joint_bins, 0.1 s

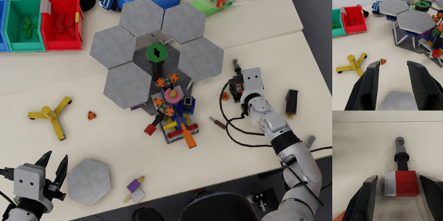R joints -39 -45 28 25 60 26 -14, 417 -227 18, 83 -2 -55, -1 -100 2, 49. L joints 39 76 70 -20 -80 41 -35, 252 265 234, 83 -41 -38, -44 -90 0, 32. Camera 83 70 929, 30 -7 -95, -22 -98 0

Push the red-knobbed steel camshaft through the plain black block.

127 129 129 131 127 126 130 22 128 128 128 128 128 128 128 95
